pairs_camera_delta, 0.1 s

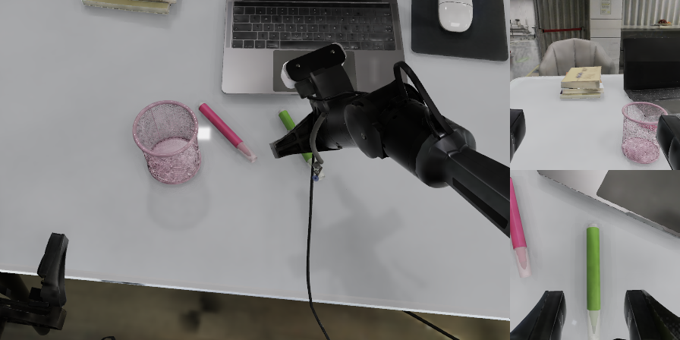R 80 -57 753, -22 -3 97, 90 -38 20, 38. L -254 69 565, 16 -89 42, 99 17 -2, 89. Camera 733, 0 -45 -89

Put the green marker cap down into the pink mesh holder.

R: position x=-12 y=-13 z=+27 rotation rx=-5.5 ry=+2.4 rz=-1.6 grip=-6
